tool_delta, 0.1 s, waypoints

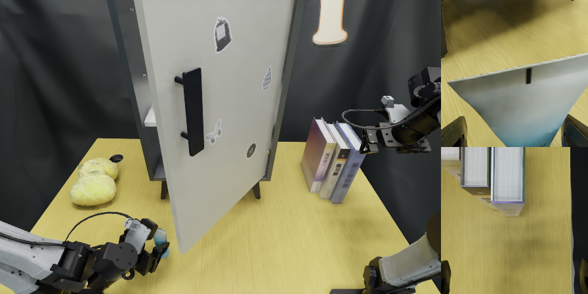R 441 412 521, -1 89 45, 100 1 1, 98. L -176 638 388, 46 43 78, 85 5 -53, 69. Camera 713, 1 62 79, 100 -1 0

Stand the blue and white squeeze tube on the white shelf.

L505512505494503497496
